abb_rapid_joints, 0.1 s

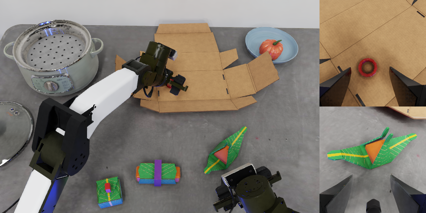R joints 41 52 15 -7 25 6, 234 -192 44, 73 11 -67, 35 -91 23, 56. L joints -31 145 126 -28 1 4, 556 -37 46, 54 -37 -75, -57 -82 0, 56. Camera 1 9 689, 57 -1 -82, -1 -100 1
T_ROB_R: MoveAbsJ [40.5,52.4,14.6,-7.0,25.4,6.3], vmax, fine, tool0;
T_ROB_R: g_MoveTo 56.5;
T_ROB_L: MoveAbsJ [-30.8,144.9,125.9,-28.2,1.3,3.6], vmax, fine, tool0;
T_ROB_L: g_MoveTo 55.9;

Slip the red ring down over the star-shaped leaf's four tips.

T_ROB_R: MoveAbsJ [46.1,65.2,12.6,5.8,35.1,11.3], vmax, fine, tool0;
T_ROB_R: g_MoveTo 56.2;
T_ROB_L: MoveAbsJ [-30.5,149.3,129.9,-27.4,1.2,3.3], vmax, fine, tool0;
